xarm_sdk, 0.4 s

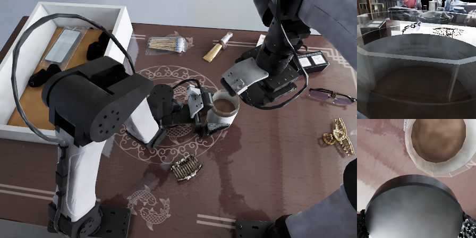R 320 -158 158, -3 -1 -100, 83 55 -3, 77. L 312 -91 52, 22 -97 -12, -98 -22 2, 94. Camera 48 -11 571, 40 7 -91, 9 -100 -4
right.set_servo_cartesian([320.3, -157.9, 158.4, -178.1, -0.3, 123.6])
right.set_gripper_position(700)
left.set_servo_cartesian([312.1, -91.1, 51.6, 172.3, -83.1, -69.6])
left.set_gripper_position(848)

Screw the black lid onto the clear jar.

right.set_servo_cartesian([310.3, -136.0, 163.2, -179.1, -0.1, 127.8])
right.set_gripper_position(526)
left.set_servo_cartesian([308.3, -89.0, 53.5, 164.8, -86.5, -71.7])
left.set_gripper_position(850)
